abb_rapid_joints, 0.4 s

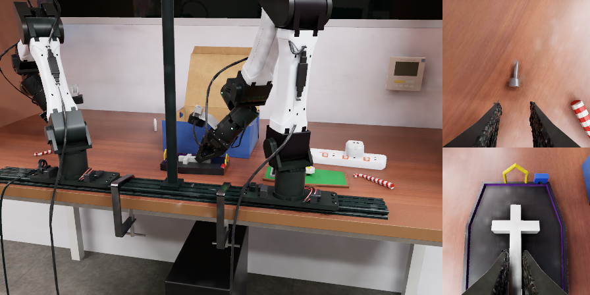R joints 35 86 29 -5 -34 -47, 178 -10 29, -1 68 -74, 100 0 0, 11. L joints 46 124 91 -69 28 115, 305 454 44, 21 -46 -86, -91 -42 0, 27. Camera -749 -257 367, 93 19 -31, 20 -98 1
T_ROB_R: MoveAbsJ [35.2,86.4,28.6,-4.9,-33.9,-46.7], vmax, fine, tool0;
T_ROB_R: g_MoveTo 10.8;
T_ROB_L: MoveAbsJ [45.7,124.3,90.7,-68.7,28.1,114.5], vmax, fine, tool0;
T_ROB_L: g_MoveTo 26.8;

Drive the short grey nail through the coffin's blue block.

T_ROB_R: MoveAbsJ [34.9,86.8,28.1,-4.7,-31.7,-46.4], vmax, fine, tool0;
T_ROB_R: g_MoveTo 0.0;
T_ROB_L: MoveAbsJ [43.5,125.9,90.2,-67.5,27.8,116.4], vmax, fine, tool0;
T_ROB_L: g_MoveTo 27.6;
